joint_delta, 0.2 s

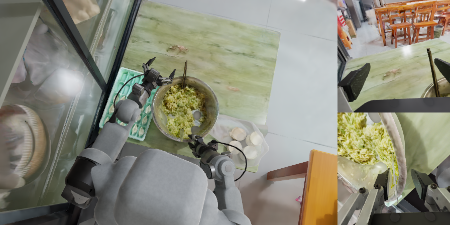R joints -82 65 8 126 119 -2 65, 288 -18 108, 29 51 -81, -76 -40 -52, 39. L joints 77 -77 -29 -114 -11 21 4, 539 208 238, 95 -14 -28, -15 -99 -1, 100. Camera 45 3 1438, 24 8 -97, 39 -92 2

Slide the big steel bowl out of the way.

R502507491486492499490494
